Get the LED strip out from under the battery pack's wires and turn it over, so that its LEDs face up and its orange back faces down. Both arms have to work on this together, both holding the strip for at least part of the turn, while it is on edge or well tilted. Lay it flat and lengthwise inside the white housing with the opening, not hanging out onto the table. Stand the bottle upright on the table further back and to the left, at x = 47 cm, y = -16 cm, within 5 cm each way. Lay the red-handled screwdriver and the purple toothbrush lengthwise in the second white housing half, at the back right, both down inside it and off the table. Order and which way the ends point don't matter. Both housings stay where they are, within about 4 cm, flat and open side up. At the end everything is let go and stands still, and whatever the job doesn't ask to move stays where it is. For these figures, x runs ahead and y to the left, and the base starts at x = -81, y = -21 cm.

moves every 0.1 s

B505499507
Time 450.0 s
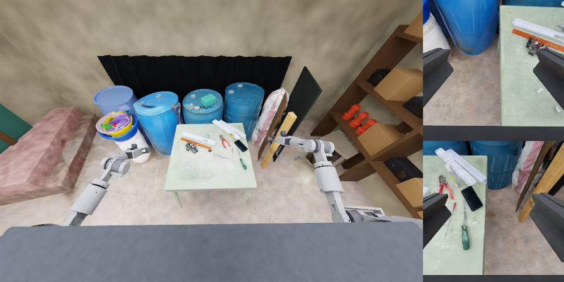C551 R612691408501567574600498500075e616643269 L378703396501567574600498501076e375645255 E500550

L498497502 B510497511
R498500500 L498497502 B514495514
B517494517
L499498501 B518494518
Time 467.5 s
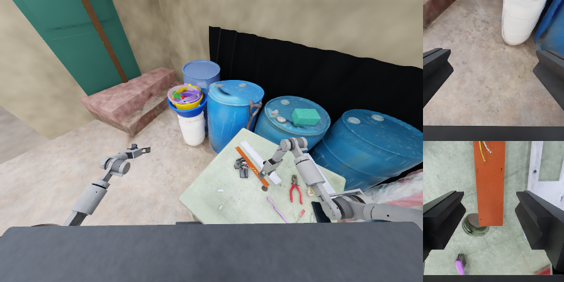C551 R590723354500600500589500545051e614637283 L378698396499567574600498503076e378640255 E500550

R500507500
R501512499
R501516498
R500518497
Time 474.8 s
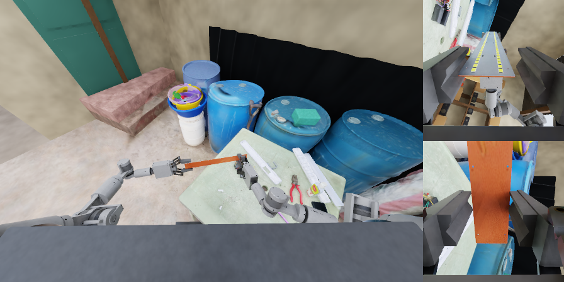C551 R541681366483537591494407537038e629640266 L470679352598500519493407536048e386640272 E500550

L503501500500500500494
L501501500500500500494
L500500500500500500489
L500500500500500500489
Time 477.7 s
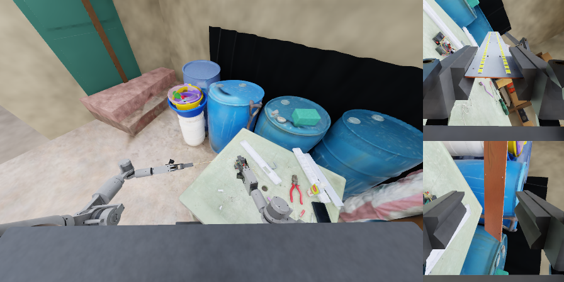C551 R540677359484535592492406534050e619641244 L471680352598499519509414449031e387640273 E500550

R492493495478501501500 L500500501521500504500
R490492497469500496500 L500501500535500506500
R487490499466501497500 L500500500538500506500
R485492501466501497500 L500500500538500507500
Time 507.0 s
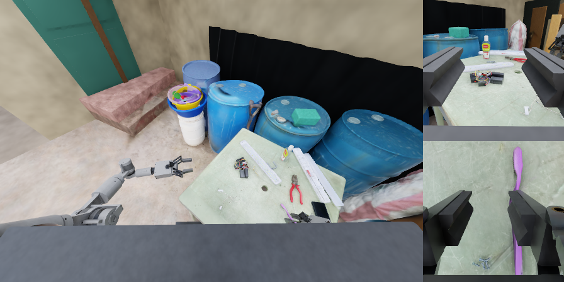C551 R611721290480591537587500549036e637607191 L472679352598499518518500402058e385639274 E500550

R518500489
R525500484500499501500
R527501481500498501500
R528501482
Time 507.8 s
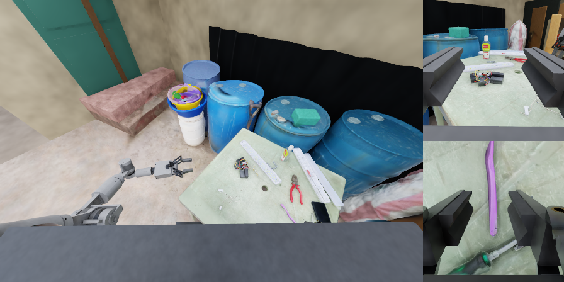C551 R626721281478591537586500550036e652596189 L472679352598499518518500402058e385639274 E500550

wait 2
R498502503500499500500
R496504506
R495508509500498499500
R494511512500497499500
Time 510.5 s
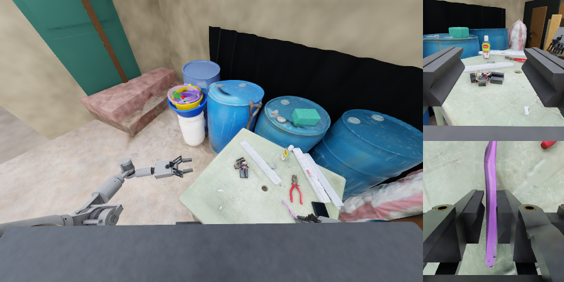C551 R625725291478591536585500553012e653604197 L472679352598499518518500402058e385639274 E500550

R523480526500504500490
R531486536500505500490
R536492542500506500490
R538494546500507500490
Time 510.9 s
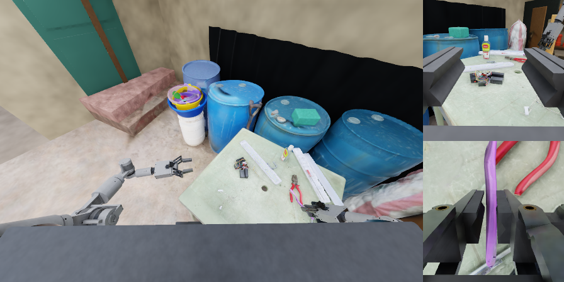C551 R638720306481591538589500546012e659607205 L472679352598499518518500402058e385639274 E500550

R539494547500508500490
R540494547500508500490
R540494548500507500490
R539495547500507500490
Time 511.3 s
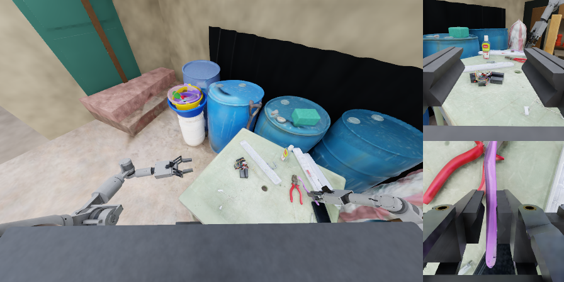C551 R655718326485591540594500535012e665612221 L472679352598499518518500402058e385639274 E500550

R539494547500508500490
R539494547499508500490
R538494548500508500490
R532494550500506500490
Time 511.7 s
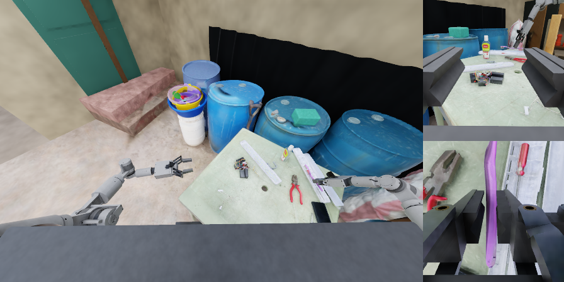C551 R671716347489591541597501524012e669616239 L472680352598499518518500402058e385639274 E500550

R527495551500505500490
R517495555500504500490
R508496558500503500490
R502499558
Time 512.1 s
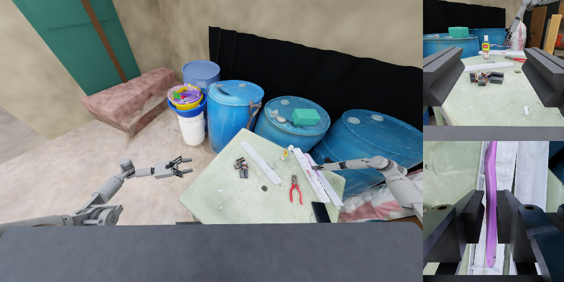C551 R678715370492591541598501519012e668619261 L472680352598499518518500402058e385639274 E500550

R497501556
R495503547
R495505538
R496506524
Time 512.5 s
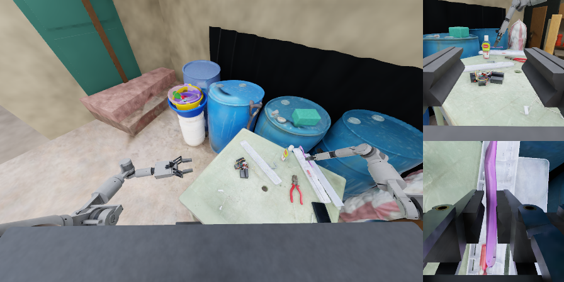C551 R676717388491591541598501519012e663620280 L472680352598500518518500402058e385639274 E500550

R498505514
R499503506
hold
hold
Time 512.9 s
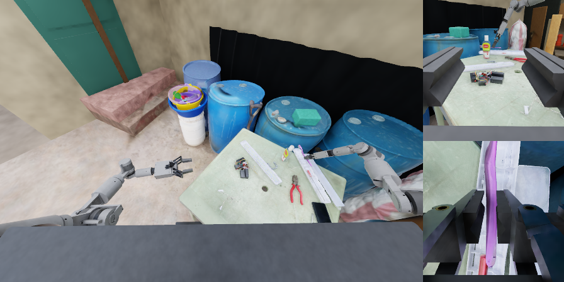C550 R678719388492591541598501517012e662620282 L473680353599500517517500401058e385640275 E500550

hold
hold
hold
R500504499
R500508499
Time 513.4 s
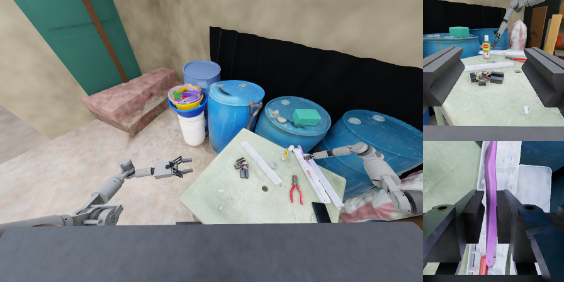C550 R677720388492591541598501518012e661621283 L473680353599500517517500401058e385640275 E500550

R500513499
R500516499
R500518499
R500519500
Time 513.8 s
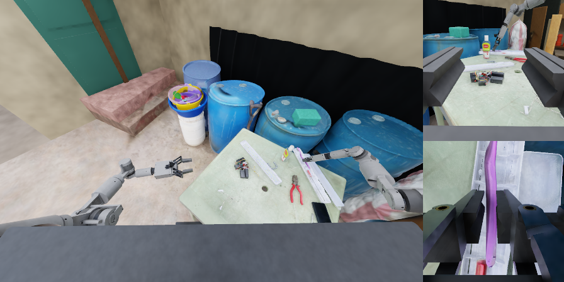C550 R678727387492591541598500518012e659621285 L473680353599500517517500401058e385640275 E500550

R500515500
R500511500
R499507500
R499504500
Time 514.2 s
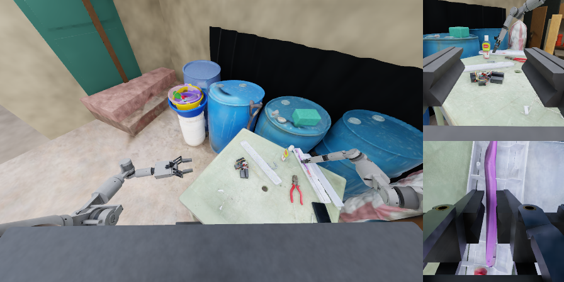C550 R678731387492591541598500518012e657622287 L473680353599500517517500401058e385640275 E500550

R500502500500500500514
R500501500500501500509
R500501500500500500507
hold
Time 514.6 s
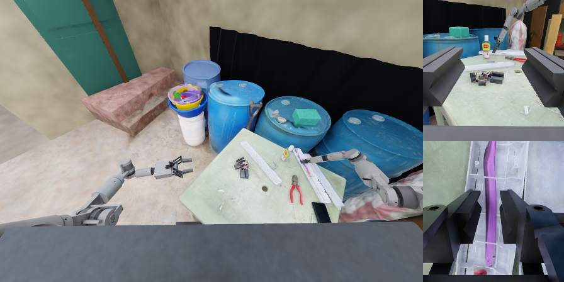C550 R677732387492591541598501518019e657622288 L473680353599500517517500401058e385640275 E500550

hold
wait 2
R500496500
R500493500
R501485498
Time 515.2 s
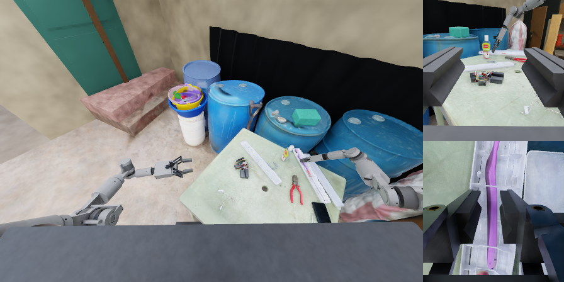C550 R677728389492590542598501517019e658621286 L473680353599500517517500401058e385640275 E500550

R501477497
R502468492500500500540
R502461488500500500540
R503459481499499499540
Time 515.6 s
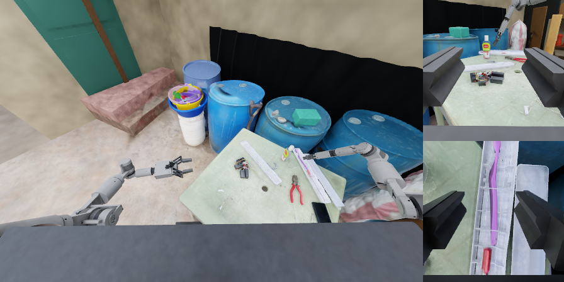C550 R677713385492590542599501517056e664620277 L473680353599499517517500401058e385640275 E500550

R503459476499499499524
R503461472500500500512
R503463470
R503471473
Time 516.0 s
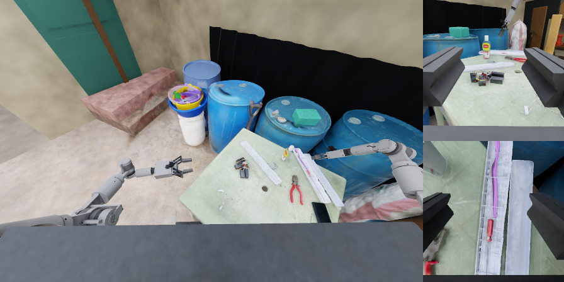C550 R679696374492590542599501517072e672616264 L473680353599499517517500401058e385640275 E500550

R503475478
R502483484
R502489490
R501495495
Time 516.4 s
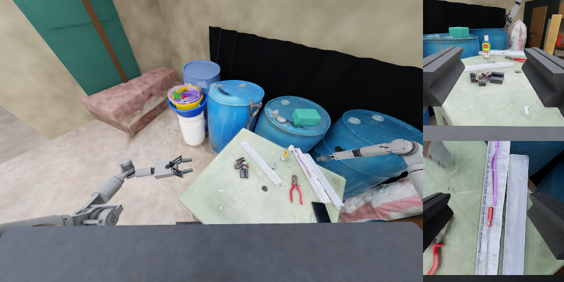C551 R678689370492591542598501518072e676612259 L472680352598499518518500402058e385639274 E500550

hold
hold
hold
hold
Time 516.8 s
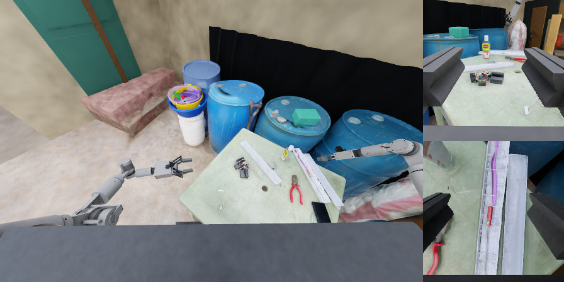C551 R678689370492591542598501518072e676612259 L472680352598499518518500402058e385639274 E500550

hold
hold
hold
hold
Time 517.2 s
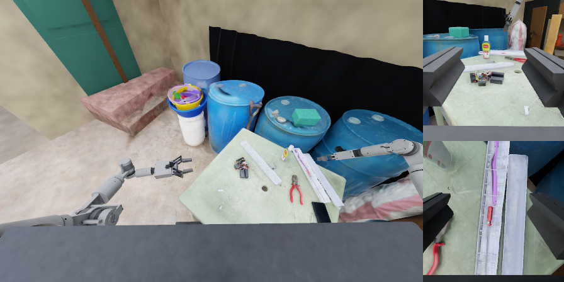C551 R678689370492591542598501518072e676612259 L472680352598499518518500402058e385639274 E500550

hold
hold
hold
hold
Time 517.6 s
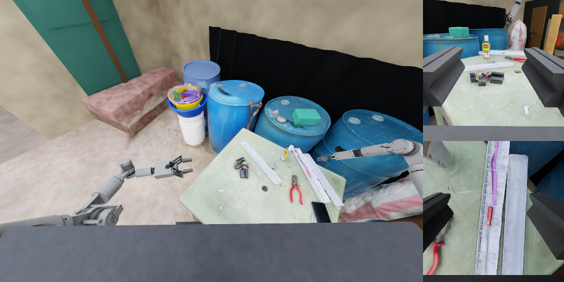C551 R678689370492591542598501518072e676612259 L472680352598499518518500402058e385639274 E500550

done
